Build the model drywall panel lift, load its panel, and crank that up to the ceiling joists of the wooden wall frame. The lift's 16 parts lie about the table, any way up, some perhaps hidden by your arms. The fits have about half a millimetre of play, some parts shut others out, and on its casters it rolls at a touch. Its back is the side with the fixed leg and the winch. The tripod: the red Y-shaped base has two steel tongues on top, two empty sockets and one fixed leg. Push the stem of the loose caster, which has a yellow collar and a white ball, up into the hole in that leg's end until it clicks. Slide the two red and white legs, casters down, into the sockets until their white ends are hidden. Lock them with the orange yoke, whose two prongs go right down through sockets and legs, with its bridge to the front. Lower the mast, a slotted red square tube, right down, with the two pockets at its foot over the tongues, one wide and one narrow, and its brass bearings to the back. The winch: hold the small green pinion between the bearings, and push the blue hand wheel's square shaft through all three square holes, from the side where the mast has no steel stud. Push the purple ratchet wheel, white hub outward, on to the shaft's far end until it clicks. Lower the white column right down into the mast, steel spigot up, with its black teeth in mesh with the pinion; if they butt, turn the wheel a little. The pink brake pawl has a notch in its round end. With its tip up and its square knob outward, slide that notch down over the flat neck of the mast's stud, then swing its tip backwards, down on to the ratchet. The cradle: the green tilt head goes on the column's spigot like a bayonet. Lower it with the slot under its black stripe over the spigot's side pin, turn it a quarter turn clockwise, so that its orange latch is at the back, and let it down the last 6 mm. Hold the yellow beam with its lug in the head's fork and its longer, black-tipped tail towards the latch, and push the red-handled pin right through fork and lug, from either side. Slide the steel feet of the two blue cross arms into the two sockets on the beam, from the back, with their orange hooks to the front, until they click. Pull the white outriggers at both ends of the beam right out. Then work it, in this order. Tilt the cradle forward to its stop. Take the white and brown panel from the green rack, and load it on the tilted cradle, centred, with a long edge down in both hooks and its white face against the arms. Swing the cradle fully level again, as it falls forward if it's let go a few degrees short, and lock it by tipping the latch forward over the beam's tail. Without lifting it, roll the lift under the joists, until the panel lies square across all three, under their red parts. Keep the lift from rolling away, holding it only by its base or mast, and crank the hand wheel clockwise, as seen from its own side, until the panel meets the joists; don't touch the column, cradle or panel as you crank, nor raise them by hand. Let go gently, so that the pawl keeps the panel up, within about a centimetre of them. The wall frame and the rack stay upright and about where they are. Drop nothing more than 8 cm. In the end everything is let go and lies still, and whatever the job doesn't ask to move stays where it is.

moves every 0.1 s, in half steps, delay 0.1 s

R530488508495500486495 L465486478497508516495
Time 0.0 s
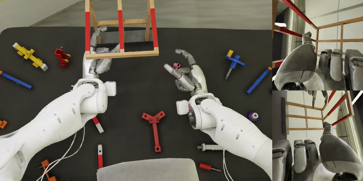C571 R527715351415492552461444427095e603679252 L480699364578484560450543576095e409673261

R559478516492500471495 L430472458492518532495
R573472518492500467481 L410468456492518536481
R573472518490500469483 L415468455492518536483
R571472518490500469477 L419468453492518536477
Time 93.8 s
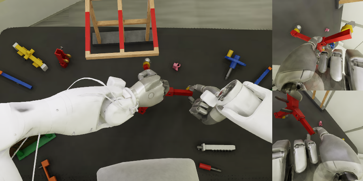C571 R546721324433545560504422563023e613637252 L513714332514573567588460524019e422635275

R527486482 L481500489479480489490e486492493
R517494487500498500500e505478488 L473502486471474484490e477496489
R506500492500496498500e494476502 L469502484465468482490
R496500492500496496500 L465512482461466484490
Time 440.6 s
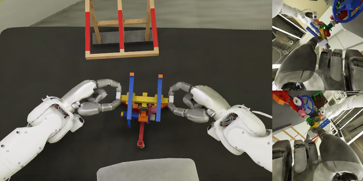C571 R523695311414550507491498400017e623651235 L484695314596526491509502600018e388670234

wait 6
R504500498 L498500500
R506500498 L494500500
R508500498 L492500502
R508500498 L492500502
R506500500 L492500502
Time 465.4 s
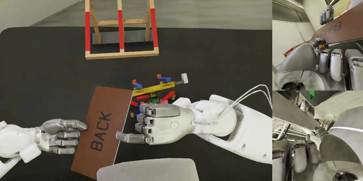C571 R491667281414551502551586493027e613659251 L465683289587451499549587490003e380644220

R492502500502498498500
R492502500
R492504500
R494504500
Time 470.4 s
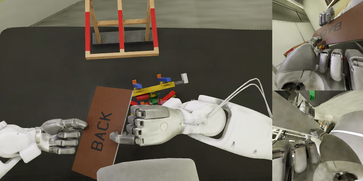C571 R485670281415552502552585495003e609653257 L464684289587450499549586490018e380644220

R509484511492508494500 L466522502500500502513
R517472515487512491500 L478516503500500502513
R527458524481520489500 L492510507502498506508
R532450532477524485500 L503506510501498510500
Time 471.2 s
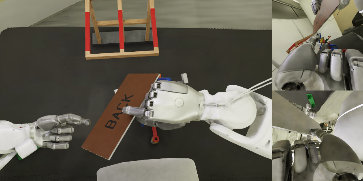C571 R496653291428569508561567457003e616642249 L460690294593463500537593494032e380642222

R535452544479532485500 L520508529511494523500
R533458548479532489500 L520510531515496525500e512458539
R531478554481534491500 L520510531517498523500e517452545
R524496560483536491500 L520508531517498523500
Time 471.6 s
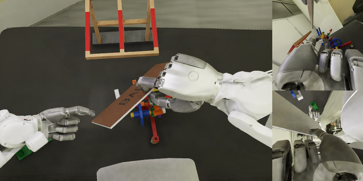C571 R503644300438578511555553435003e617636246 L464692300597477501522597503032e382637227

R518522563489534489500 L520510529517498521500
R512542563493534488500 L518510527517498519500
R508558559495532486500 L519510525517500517500
R505568552495526486500 L517508525517502517500
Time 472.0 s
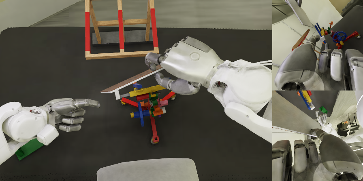C571 R508650316450584520536541417003e614635250 L468694308600495501505598518032e385630235

R501576544493522486500 L515508523517500515500
R498582538493520486500 L515508523517500513500
R494586532491516487500 L517510521517502513500
R494586528489512491500 L517510523519504513500
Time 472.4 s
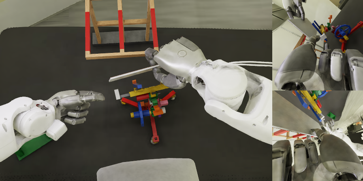C571 R508667326463590523525533409003e610636256 L471696313600506501494595531032e389627241

R495548514494506496500 L509504513512502507500
R498510502e496492504
Re498488500
hold
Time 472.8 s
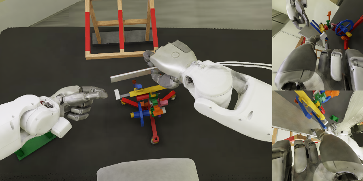C571 R508675328467592521522529407003e607638259 L473696315599510500490592537032e391626244

hold
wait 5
L508502500
L514502501
L516502499
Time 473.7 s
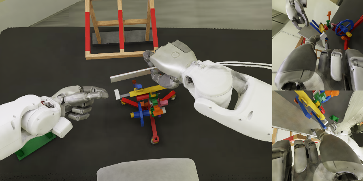C571 R507675328467592521523529407003e607637259 L474697315599510500490592538032e391626245

L514502499
L514502501498500500500
L512502501
L510502501
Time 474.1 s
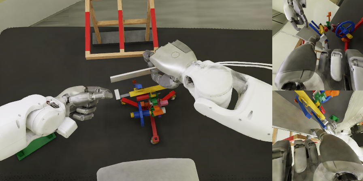C571 R507675328467592521523529407003e607637259 L477697315599510500490592537032e393626247

L510502501
L508502498
L508500498
L508500500
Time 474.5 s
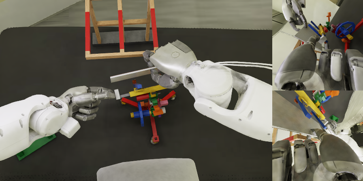C571 R507675328467592521523529407003e607637259 L479697315599510500490592537032e393625248

L508500500
L508502500
L506502500
L506500500
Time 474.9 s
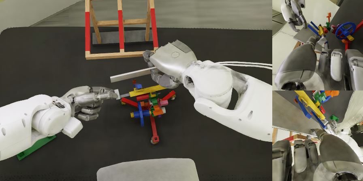C571 R507675328467592521523529407003e607637259 L480698315599510500490592537032e394625249

L508500500
L508500498
L508500498
L508502500
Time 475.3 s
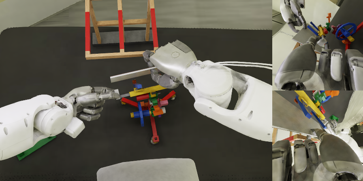C571 R507675328467592521523529407003e607637259 L482698315599510500490592537032e395625250

L504502500
L502500500498500498484
L500500502498500498484
L500500500500500500495
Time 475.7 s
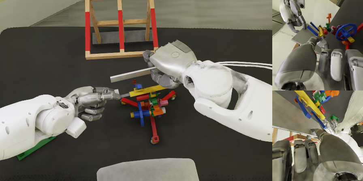C571 R507675328467592521523529407003e607637259 L483698315600510500491593536022e395625251

hold
hold
hold
L500500500500500500482
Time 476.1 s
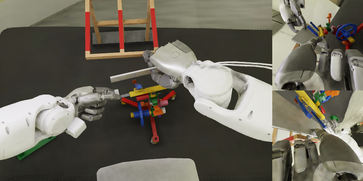C571 R507675328467592521523529407003e607637259 L483698315600510500491593537019e395625251

L500500500500500500482
L500500500500500500486
L500500500500500500486
L500500500500500500486
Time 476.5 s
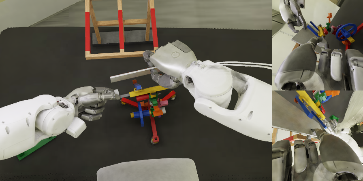C571 R507675328467592521523529407003e607637259 L483698315600510500491593536018e395625251

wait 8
R500502498
R500504494
R500504494
R500504494502500498500
R502504494
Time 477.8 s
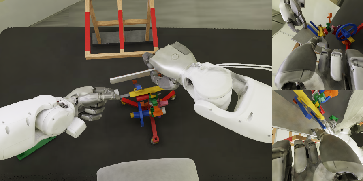C571 R507676327467592521523529407003e607637258 L483698315600510500491593536018e395625251

R502504496502502500500
R502504496
R500504496
R500502496
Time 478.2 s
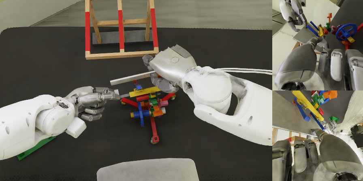C571 R507676326468592522522530407003e608637258 L483698315600510500491593536018e395625251

R502504494502500500500
R502504494504502500500
R502504494
R502504494e500490498
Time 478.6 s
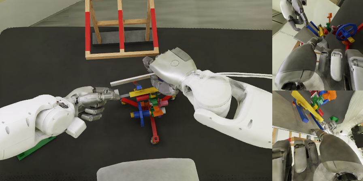C571 R507677325468592524522532408003e608638257 L483698315600510500491593536018e395625251

R502504496e500488498
R500502496502500498500
R500506494
R502506496502500500500
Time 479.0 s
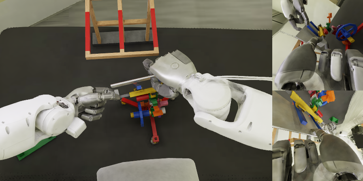C571 R507678324468592524522532408003e608636257 L483698315600510500491593536018e395625251

R502504496
R502502496
R502504498502502500500
R502506498
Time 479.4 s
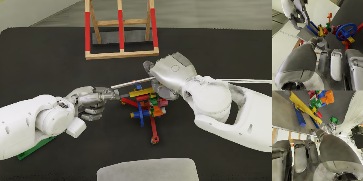C571 R508679323468591525522533408003e609637256 L483698315600510500491593536018e395625251

R502506498
R500508500502500500500
R500510500
R500508500
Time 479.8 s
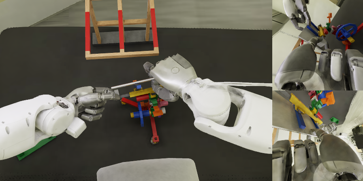C571 R508680323468591527522535409003e609637256 L483698315600510500491593536018e395625251

R500508500
R500508502
R500508502502500500500
R500506500
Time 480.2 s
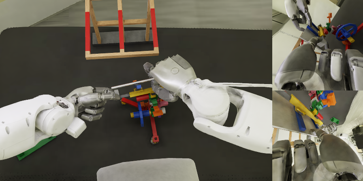C571 R508681323468591527521535409003e609638257 L483698315600510500491593536018e395625251

R500506500e498490500
R500508502e498490500
R500506502
R500504500
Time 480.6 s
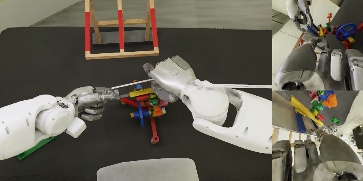C571 R508683323468590528521536409003e609637257 L483698315600510500491593536018e395625251

hold
R500500500
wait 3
R500500498502500500500
R502502496504500500500
R502502496506500502500
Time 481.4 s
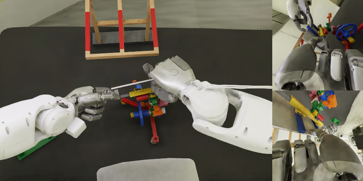C571 R508683323468590528522536409003e609637257 L483698315600510500491593536017e395625251

R502502496
hold
hold
hold
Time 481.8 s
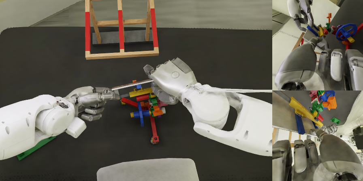C571 R508683322467589531521539410002e609638256 L483698315600510500491593536017e395625251

hold
R500500500502500500517
R500500500502500500517
R500500500500500500510
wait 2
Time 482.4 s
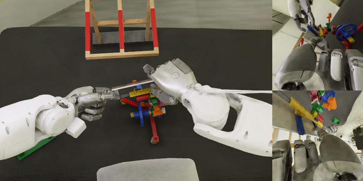C571 R508683322467589531521539410015e610638256 L483698315600510500491593536017e395625251

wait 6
R509480491498502502500
R519460481496502504500
R523466477485504509500
R522478471475506515500
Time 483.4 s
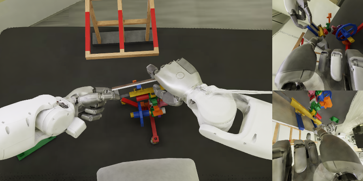C571 R510678320465589528519536409015e612637252 L483698315600510500491593536017e395625251

R522490467467508520500
R522500465458510526500
R520504465456510527500
R518504465458508528500
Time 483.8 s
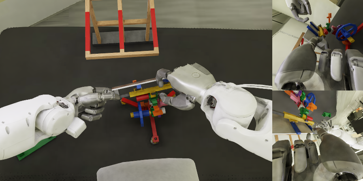C571 R515676312451587506509512401015e618638246 L483698315600510500491593536017e395625251

R516506467458508530500
R516506469456508529500
R514506471456508527500
R512508473456508527500
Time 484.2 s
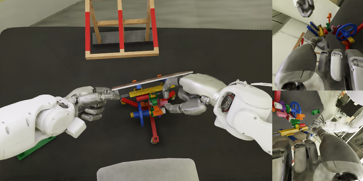C571 R518677305432572483504480402015e621641239 L483698315600510500491593536017e395625251

R509510477456508527500
R509512479456508527500
R507512480456508527500
R505514482456508527500
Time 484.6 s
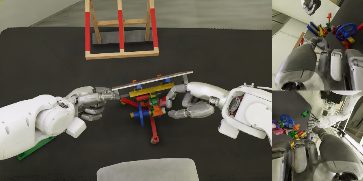C571 R520679300420550469505453412015e623644236 L483698315600510500491593536017e395625251

R505514486458510528496
R505514488458512528500
R503514488456512527500
R503516488456512527500
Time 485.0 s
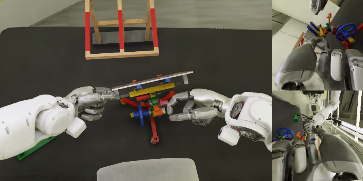C571 R521682297408516464513426434014e624647234 L483698315600510500491593536017e395625251

R503516488458512528500
R503516490458514528500
R502518492456514529500
R502518492456514529500
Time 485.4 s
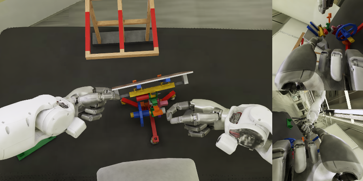C571 R521685295405485473526412459014e624650232 L483698315600510500491593536017e395625251

R502520492458514528496
R502522492458514528500
R500522494458514528500
R498524496458514528500
